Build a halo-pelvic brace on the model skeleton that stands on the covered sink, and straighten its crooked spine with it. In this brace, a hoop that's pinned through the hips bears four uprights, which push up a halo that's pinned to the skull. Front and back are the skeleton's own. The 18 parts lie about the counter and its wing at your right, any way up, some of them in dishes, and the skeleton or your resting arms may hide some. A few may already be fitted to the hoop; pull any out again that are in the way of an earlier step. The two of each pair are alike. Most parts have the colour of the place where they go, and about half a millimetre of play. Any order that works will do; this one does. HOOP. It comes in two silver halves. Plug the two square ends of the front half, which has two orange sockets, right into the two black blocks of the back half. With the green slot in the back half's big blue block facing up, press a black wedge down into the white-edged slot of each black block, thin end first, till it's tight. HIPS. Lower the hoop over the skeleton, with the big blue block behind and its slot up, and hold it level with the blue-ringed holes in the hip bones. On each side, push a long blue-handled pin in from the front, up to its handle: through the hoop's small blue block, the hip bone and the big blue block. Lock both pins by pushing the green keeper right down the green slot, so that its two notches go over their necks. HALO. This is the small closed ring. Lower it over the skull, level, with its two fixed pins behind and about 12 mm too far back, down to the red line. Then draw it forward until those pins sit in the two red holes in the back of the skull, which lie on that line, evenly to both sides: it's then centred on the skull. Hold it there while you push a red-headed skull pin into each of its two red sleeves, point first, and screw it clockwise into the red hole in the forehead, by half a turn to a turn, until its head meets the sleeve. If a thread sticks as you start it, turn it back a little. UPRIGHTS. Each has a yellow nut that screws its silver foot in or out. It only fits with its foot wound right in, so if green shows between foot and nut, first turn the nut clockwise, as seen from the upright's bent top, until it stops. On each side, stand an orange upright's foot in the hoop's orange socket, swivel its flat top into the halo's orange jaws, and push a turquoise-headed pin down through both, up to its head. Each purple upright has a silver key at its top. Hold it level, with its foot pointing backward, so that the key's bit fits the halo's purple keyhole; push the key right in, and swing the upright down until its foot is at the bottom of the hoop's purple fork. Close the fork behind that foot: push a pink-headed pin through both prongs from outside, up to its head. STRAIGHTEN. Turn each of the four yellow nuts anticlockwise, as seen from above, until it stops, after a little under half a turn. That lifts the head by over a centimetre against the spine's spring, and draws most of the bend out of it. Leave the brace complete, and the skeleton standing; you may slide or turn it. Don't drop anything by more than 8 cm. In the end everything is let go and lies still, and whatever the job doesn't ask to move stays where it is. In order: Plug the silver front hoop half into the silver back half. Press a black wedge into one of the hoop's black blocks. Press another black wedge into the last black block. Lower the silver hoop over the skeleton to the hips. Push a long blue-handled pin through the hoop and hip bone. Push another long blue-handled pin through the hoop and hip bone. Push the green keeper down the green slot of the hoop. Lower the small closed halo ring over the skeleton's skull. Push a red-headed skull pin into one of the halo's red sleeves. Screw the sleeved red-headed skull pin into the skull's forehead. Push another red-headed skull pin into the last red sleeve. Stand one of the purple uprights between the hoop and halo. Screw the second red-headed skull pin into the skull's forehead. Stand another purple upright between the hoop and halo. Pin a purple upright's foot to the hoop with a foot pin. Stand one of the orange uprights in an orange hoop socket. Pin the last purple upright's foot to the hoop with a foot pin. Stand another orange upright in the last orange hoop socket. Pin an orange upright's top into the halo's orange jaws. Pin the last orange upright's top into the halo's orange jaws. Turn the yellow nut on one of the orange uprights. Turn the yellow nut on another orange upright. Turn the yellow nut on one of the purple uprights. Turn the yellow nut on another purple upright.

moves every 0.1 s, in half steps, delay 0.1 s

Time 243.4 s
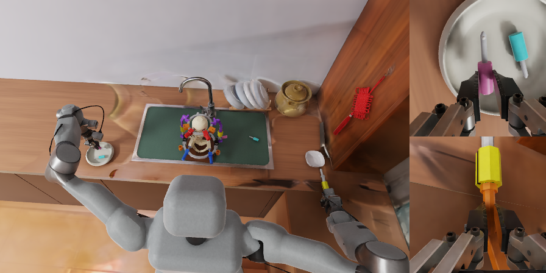C556 R657794359534571562591458499012e611668261 L349795431501600502490503401014e373691348

R481458515491474487490 L590474523523510490490
R475470518489466485490 L613488532529512490490
R469474520489464483490 L632496528531514488490
R468470524491462481490 L639496532533516488490e462532443
R460470529491460483490 L641496532533516488490e462546451
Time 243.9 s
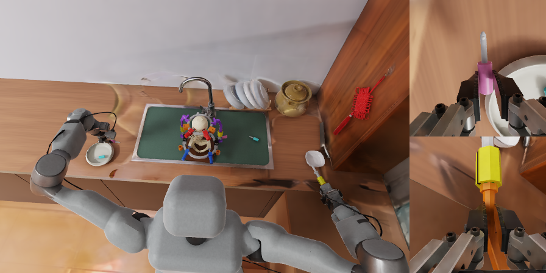C556 R651785363526572564581447527012e606661261 L372790439508596526483527405014e366688336

R458472529491460483490 L645494535535516485490
R456470529493460480490 L643496534533516488490
R454470531495460480490 L638500528531516488490
R448472532495460482490e485478517 L636502526531516488490e492538501
R446472532495460482490e485480517 L632504526531514488490e495542510
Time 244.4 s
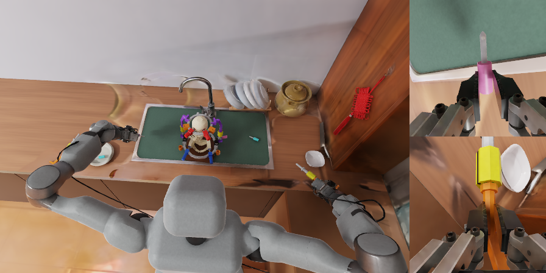C556 R641777370515574566555438556012e602656264 L406789449522582553475557422014e362695330

R442474534495460480490 L636502528531514488490
R441472536497460480490 L636502528531516490490
R437472537499460482490 L632504526531516490490
R436474535499460482490 L626508525529514490490e520536553
R438476533499462482490 L605510514521510492490e517540545
